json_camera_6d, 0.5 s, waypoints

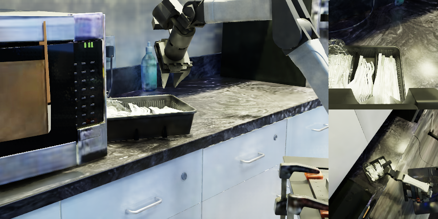R 16 -71 1373, -23 49 84, 95 -8 31, 30. Camera 387, 0 -97 -23
{"arm": {"position": [0.016, -0.071, 1.373], "rotation": [-0.216, -0.867, 0.450, 0.948, -0.075, 0.310], "gripper": 0.030}}

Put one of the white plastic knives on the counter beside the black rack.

{"arm": {"position": [0.025, -0.047, 1.377], "rotation": [-0.241, -0.834, 0.496, 0.955, -0.113, 0.273], "gripper": 0.030}}
